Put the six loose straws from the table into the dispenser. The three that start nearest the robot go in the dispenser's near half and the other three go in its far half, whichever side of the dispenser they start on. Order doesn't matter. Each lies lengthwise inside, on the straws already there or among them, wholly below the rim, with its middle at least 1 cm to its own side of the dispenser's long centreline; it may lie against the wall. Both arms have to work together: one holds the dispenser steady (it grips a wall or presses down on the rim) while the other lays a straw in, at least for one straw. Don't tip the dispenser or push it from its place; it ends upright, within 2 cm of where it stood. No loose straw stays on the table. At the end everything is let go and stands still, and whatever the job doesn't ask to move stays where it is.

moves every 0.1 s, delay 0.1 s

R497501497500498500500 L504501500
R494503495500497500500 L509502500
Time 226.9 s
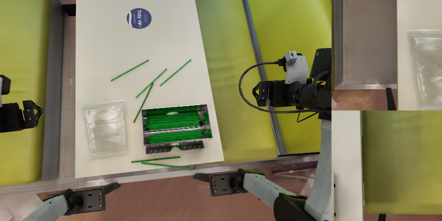C574 R583641305495589546600502508099 L405645286498591541599497511098

R484508484499490500486 L524506501497500500481
R474511475500484500486 L537508501496499500481
R458515461500475500475 L554511502495498500466
R448517453500469500482 L562514500493495500475
R442521448500465500472 L569517500493493500469
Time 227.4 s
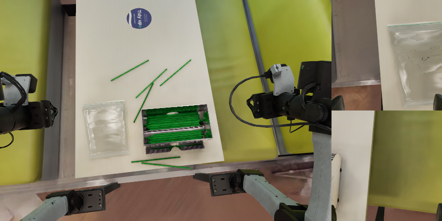C574 R575647297489590542597501524072 L421648287501593537600497504062

R442524446499464500480 L569520500492491501481
R444526446498463500474 L568523501493489502484
R446527447499464500483 L568523501495489503493
R449531451499466500483 L568519503498489502500
R451535454500468500491 L569515506501489501500
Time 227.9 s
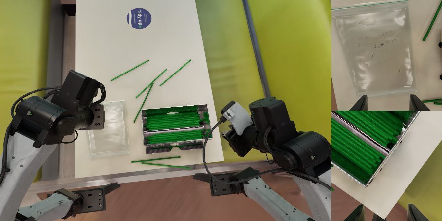C574 R550658274470591529570501571031 L455657286500597525600499501032

R453540462501472500494 L565514510503489501500
R451544469501475501500 L561515510503490501500
R449548477502478503500 L545515511503491501500
R446549482502479504500 L532514510503493501500
R447548486503482505500 L515509509503494501500
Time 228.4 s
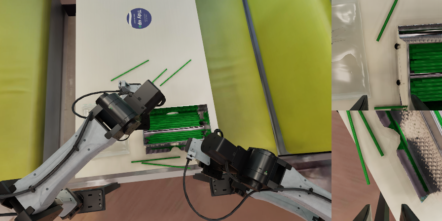C574 R532678256464593511532501595023 L482666288498597523600501505032

R449546488503483506500 L507504508503495501500
R459541492503487507500 L502500506503496501500
R467535495503491508500 L500498505503498501500
R476528498502494508500 L500498504503499502500
R483523499502496506500 L499498503502499502500
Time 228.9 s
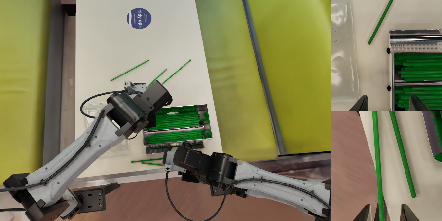C574 R519699251464593505515501599023 L485668289498597524600500509032

R487514500501497506500 L499498502502499502500
R490508499501497505500 L499498502
R493503498501497503500 L499498502
R496501497 L499499502
R498501497 L499499502
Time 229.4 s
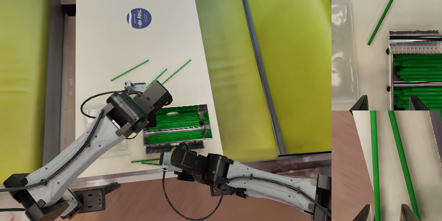C574 R516704252460591506514500599023 L485668289498597525600500510032

R499501497 L499499502
R500501496 L499499502
R500501496 L499499502
R500501497
R500501497
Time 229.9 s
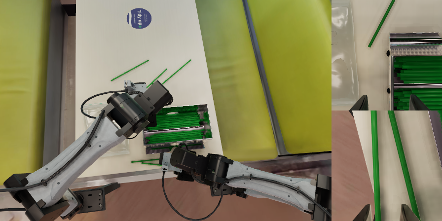C574 R516704252459591506513499599023 L485667290497597526599500510032

R500501497
R500501497
R500501497
R500501497
R500501497
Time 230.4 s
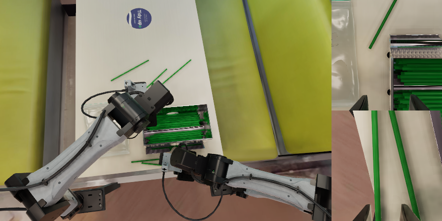C574 R516704252460591506513499599023 L485667290496596527599501510032

R500500497
R500500498
hold
hold
R498503499498500502500 L500502500498500500500
R496506498497500505500 L500505501496500500500
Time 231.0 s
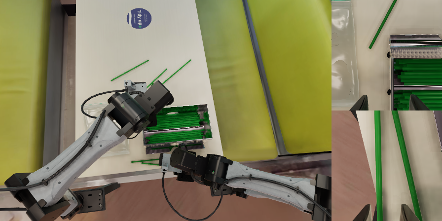C574 R516705252460591506512499599023 L485667290496596527599501510032

R493510498495500507500 L500512503492500499500
R491512498495500509500 L501520504487500498500
R490510500496500508500 L500525504486500498500
R492508500497500506500 L500528503486501497500
R493507501498500504500 L501524499489502497500
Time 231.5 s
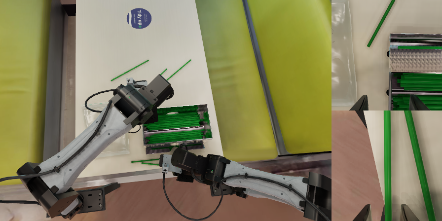C574 R514709250455589500510505599023 L485673292495598518599503512032

R495509501499501503500 L502520498492502497500
R499511501 L501516497495502498500
R501511501 L501514498496502498500
R502513501499501501492 L500511499497502498489
R505517500499501499492 L500509499497502498489
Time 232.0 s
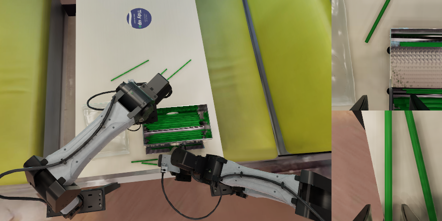C574 R512712250450587500510505599021 L485678292496599511599503511029

R508516499498501497490 L499508499497501498484
R512516497498501495494 L499507499498501498489
R515512496497501493500 L498507499498501499484
R517508496497501492500 L498506499498501499489
R517507497497502492492 L498505499
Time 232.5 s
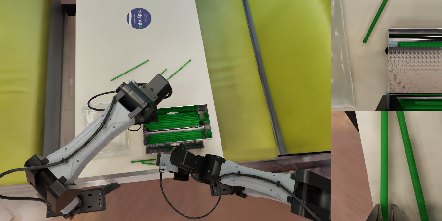C574 R509712251446584502509504599009 L485679292497599511599502510002

R516504497497502493492 L498505499
R515502497497501493500 L498506499
R514500497497501494500 L498507499
R513488497498500494500 L498507499
R513476496498498495498 L498507499
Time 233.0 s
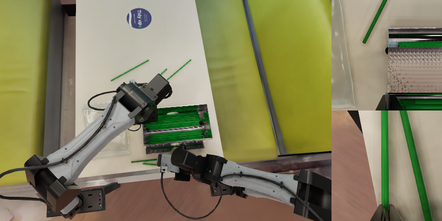C574 R511711250448585501509505599004 L485679292497599511600502510002

R512455498499496495498 L498507499
R510438500499494497498 L498507499
R511426506499493497498 L498507499
R516424509498492496498 L498507499
R520429514497492495498 L498507499
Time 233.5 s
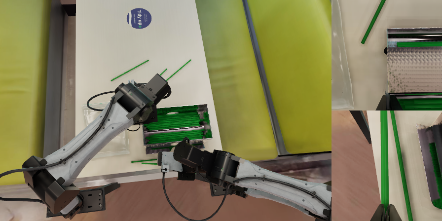C574 R511689253447585500504503600004 L486679292498599511600500509002

R522433517496491495498 L498507499
R522450525497491494498 L498507499
R521463531497490494498 L498507499
R519488533494490495498 L498507499
R516503534491490497498 L498507499
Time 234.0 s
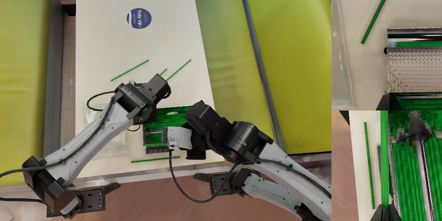C574 R514663269448585499500501600004 L486679292499599511600500509002

R512521522484490498498 L498507499
R507529513479491500498 L498507499
R503534500476493502498 L498507499
R500535494475495503498 L498507499
R500534490478497503498 L498507499
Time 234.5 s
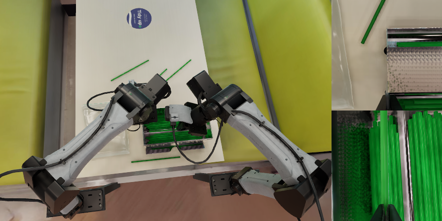C574 R517675280453585478494521598004 L486679292499599511600500509002

R500535489480498502498 L498507499
R499527491485500503498 L498507499
R499520494489500503498 L498507499
R499510496493501503498 L498507499
R500505497494501503498 L498507499
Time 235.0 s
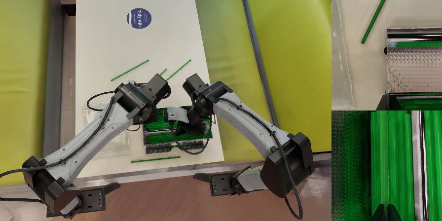C574 R517688279453580462492539592004 L486679292499599511600500509002

R501501496495501502498 L498507499
R502500495495501501498 L498507499
R502500494494501501498 L498507499
R502500494494501500498 L498507499
R503500494494501500498 L498507499
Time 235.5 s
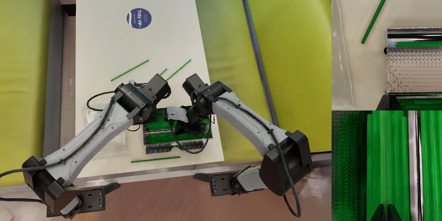C574 R517689279452579462491539592004 L486679292499599511600500509002

R503500494494501500498 L498507499
R503499494495501500498 L498507499
R503499494495502500498 L498507499
R503499494495502500498 L498507499
R503499494494502500498 L498507499
R503498494494502500498 L498507499
R503498494494502500498 L498507499
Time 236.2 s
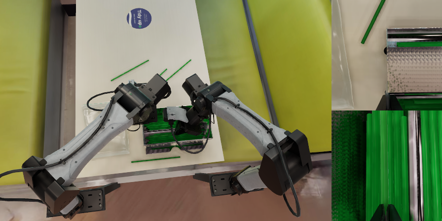C574 R517690279452579462491539592004 L486679292499599511600500509002

R503498494494502500498 L498507499
R503498492494502500498 L499504500499500500500
R504499489495501500498 L500501500500500500500
R504499490496501499514
R503498492497501499511
R501496495498501500507
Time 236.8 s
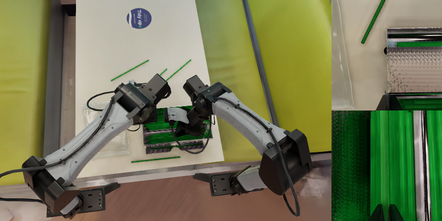C574 R517690278451578460491541591010 L486679292499599511600500509002

R501496495
R502496496
R502496496
R502492496
R501488495500501500500
R503475496504501501500
R504461497508501503500
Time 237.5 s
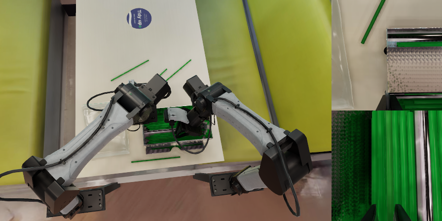C574 R517690278451577460491542590014 L486679292499599511600500509002

R511446500514503508500
R517438503518504512500
R520439498521504512500
R517442492523502512500
R501452478522499502500
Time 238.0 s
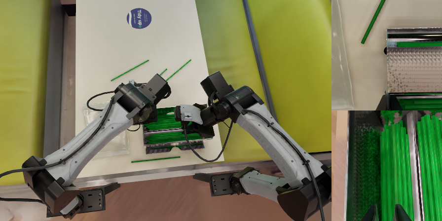C574 R522671278440577479492521598014 L486679292499599511600500509002

R488462468521498492500
R478487463516500481500
R478508467512505476500
R487539476509511476500
R492558484508513479500
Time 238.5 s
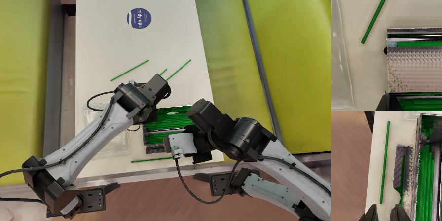C574 R514662260451586488480502598014 L486679292499599511600500509002

R494568491512514485504
R490567494518512492500
R482554500526510501500
R477544506532509508500
R474534516530509512500
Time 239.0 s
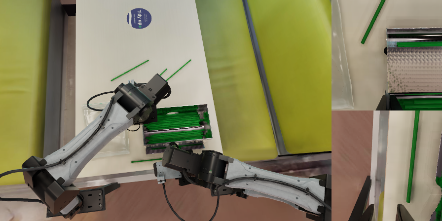C574 R516690249473596499482496598017 L486679292499599511600500509002

R474529523526509514500
R476522528518509513500
R478518526513507511500
R479507520509505510500
R482502516507503509500
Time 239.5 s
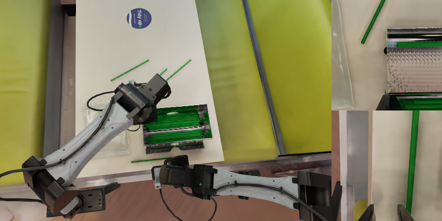C574 R513708251470593522486472595017 L486679292499599511600500509002

R486496513506503508500
R490495511505502506500
R493495510505502504500
R495496509505502503500
R496496509505502503500
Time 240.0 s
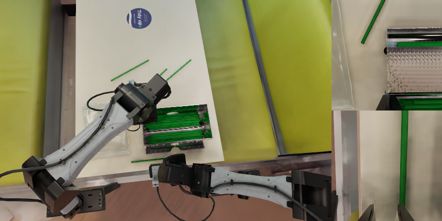C574 R510708253465591524488470595017 L486679292499599511600500509002

R496496508505502503500
R496496508504502502500
R496496508504502502500
R496496508504502502500
R496496508504502503500
R496495508504502503500
R496495508504502503500
R496495508504502503500
R496495508504502503500
R495495511504503501500
R495495513503504499500
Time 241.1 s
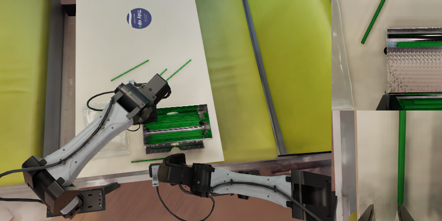C574 R509708253465590525489470595017 L486679292499599511600500509002

R495496513502504497500
R493495512501504497500
R495498510501503498500
R498503507
R500506506501501498500
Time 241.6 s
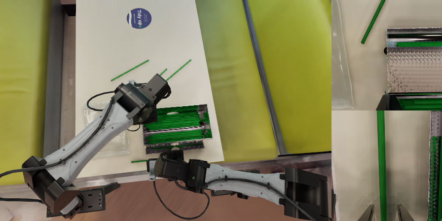C574 R508709257468591527492469595017 L486679292499599511600500509002

R499508505
R499509505501500498500
R499510504
R501511503
R503512501
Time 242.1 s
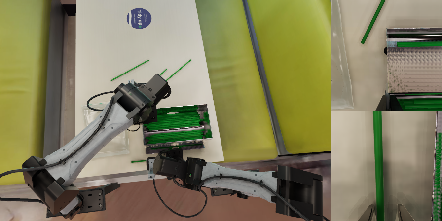C574 R508711258471592527492469595017 L486679292499599511600500509002

R505516500500500498495
R507520500500501497495
R509519499499501495494
R500500500500500500500
R500500500
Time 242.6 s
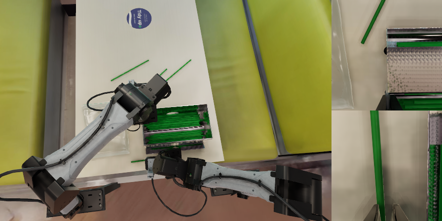C574 R506711259467590528493468594011 L486679292499599511600500509002

R502500500
R502500500
R504503499500500498500
R505506499
R506508498499500497500
R507510498499500496500
R508510498499500496500
R508510498499500496500
R508510498499500496500
R508510498499500496500
R508510498499500496500
R507509499499500496500
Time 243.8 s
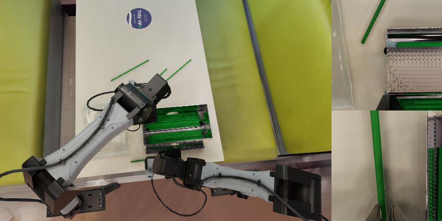C574 R506712259466590528493467594009 L486679292499599511600500509002

R507508499499500496500
R507506499499500497492
R506505499499500497492
R506502499
R506499499
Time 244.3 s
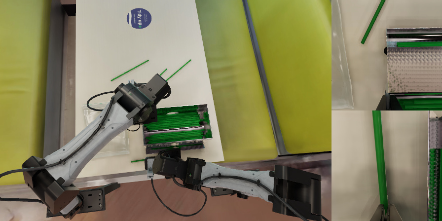C574 R506712259466590528493468594004 L486679292499599511600500509002

R509487496
R510474494498501498498
R514451492497501499498
R513430492497501501498
R512413496497501503498
R517409499497501501498
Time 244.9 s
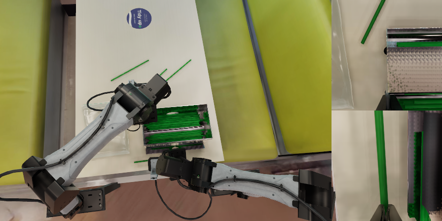C574 R509699258467591527492469595004 L486679292499599511600500509002

R525415505496500498498
R531422510496500496498
R535439521494498495498
R536453527492496495498
R534479532485494495498
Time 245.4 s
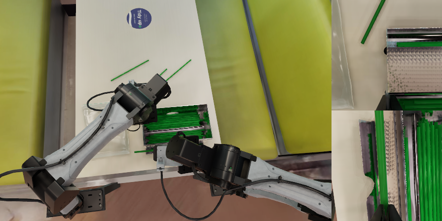C574 R515668266466591525497473596004 L486679292499599511600500509002

R527498531479492496498
R516516519472490498498
R507523506469489500498
R498526493471490503498
R494527486474492505498
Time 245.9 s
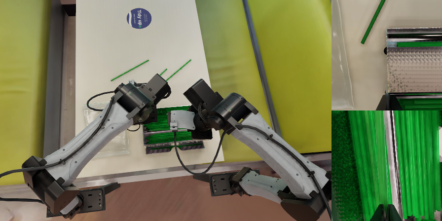C574 R526674281475597497498503600004 L486679292499599511600500509002

R493526485480494506498
R494528485484496505498
R493522491489497505498
R492516495493498505498
R492507498496499505498
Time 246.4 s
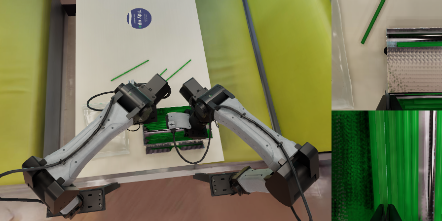C574 R525689277476593472493527596004 L486679292499599511600500509002

R493501498497499505498
R494496498498500504498
R496495497498500503498
R497494497498500503498
R497494496498500503498
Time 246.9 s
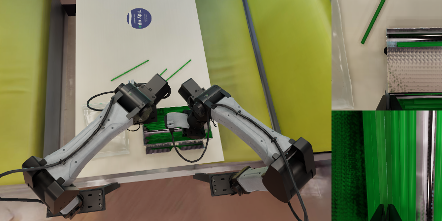C574 R524691278474592470492529595004 L486679292499599511600500509002

R497494496
R498494496
R498494496
R498494496
R498494496
R498494496
R498494496
R498494497
R499494497
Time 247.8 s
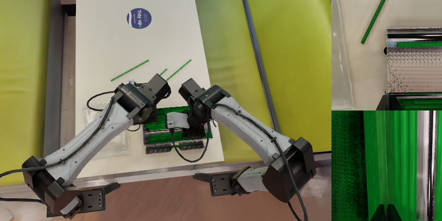C574 R524691278473592470492529595004 L486679292499599511600500509002

R499494497
R499494497499500501514
R499494497499500501511
R499494497499500501507
R499494497
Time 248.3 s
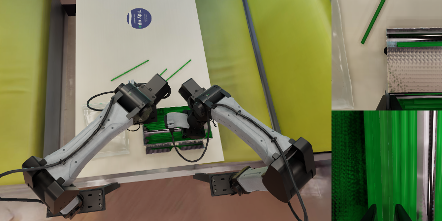C574 R524691278473591470492529595015 L486679292499599511600500509002

R499494497
R499494497
R499491498 L500501500500500500524
R499488499501500501500 L500501500500500500524
R500477501504500502500 L500500500500500500516
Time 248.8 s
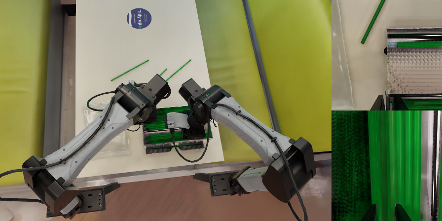C574 R524690277473591468492531595014 L485680292498599511600501509016

R500467501507500503500 L501496502
R505452503511501508500 L501496501
R510443503514502512500 L501496501
R518440504517503518500 L501496501
R522440505518503524500 L501496501
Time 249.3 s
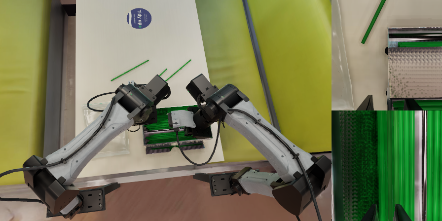C574 R525676278464591479491519598014 L485681292498599511600501509024

R520448513518499524500 L501492501
R516457519517495522500 L501489501502500500500
R504473536515491511500 L501476502506500500500
R496483551515490502500 L501465502509500500500
R488497566514489493500 L496450502512501501500
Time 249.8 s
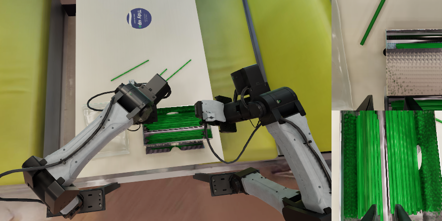C574 R534658287443582499492496600014 L486679293499599513600500510024

R486509574513490486500 L492440499514502502500
R485523575512489485506 L481442498512506501500
R482532570512487487506 L470449497509509501500
R480543562510482490509 L465468508505512502500
R477550560510478493506 L465483522504514503500
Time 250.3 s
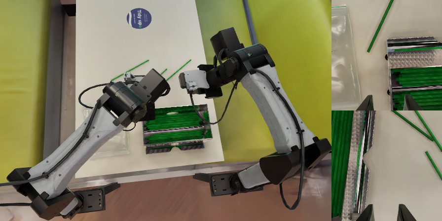C574 R526664313452588499477488597021 L483664294500597524600499504024

R476555559512475491505 L476503543505515503500
R476559558514472488500 L490514557506517502500
R479558553516473486500 L502528569506523502500
R482556549516475486500 L508536577507528501500
R489552538514481488500 L509536580510536499500
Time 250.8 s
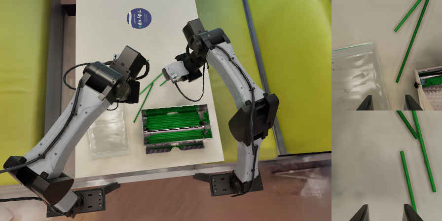C574 R517687334463593495448484584027 L472670312498597525599504490024

R492549532512486490500 L509532581512543497500
R495541522509492493500 L511529582515550494500
R494535519508495495500 L513530583518554491500
R495525514506497497500 L514531574517552490500
R496522509504498497500 L516531566517549490500
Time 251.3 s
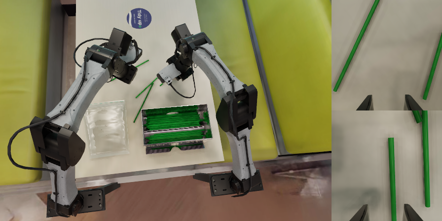C574 R514702343471596499436481574027 L469691341514595528584504446024

R498519506502499497500 L518522549514540490500
R499517504502499497500 L519516534512531491500
R499515502501499497500 L517504518509521493500
R500514502501499497500 L515496511508514494500
R499512502501499497500 L513490509507509495500
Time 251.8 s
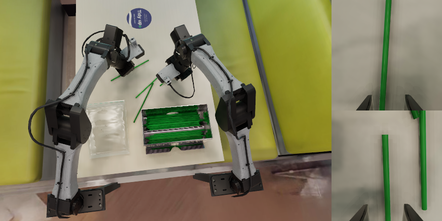C574 R513704344471596501435479573027 L471705356531591527559504420024

R500512502501499497500 L511490508506506495500
R500512501501500497500 L509491507504504496500
R500512502501500497500 L508492506504503496500
R500512502501500497500 L508492505503503496500
R499510502501500497500 L508493505503503496500
